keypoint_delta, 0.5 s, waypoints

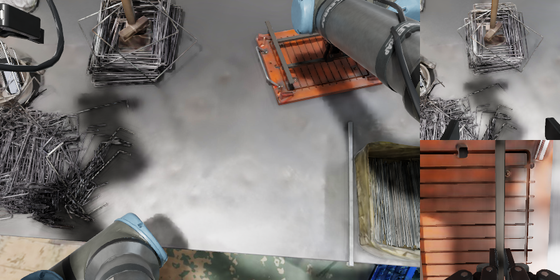R 296 699 567, -1 100 -2, 20 -2 -98, 10. L -314 359 346, 6 88 47, 99 -1 -10, 88. Camera 775, -4 91 42, 100 4 0

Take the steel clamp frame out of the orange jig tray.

R498497500502500492498500511
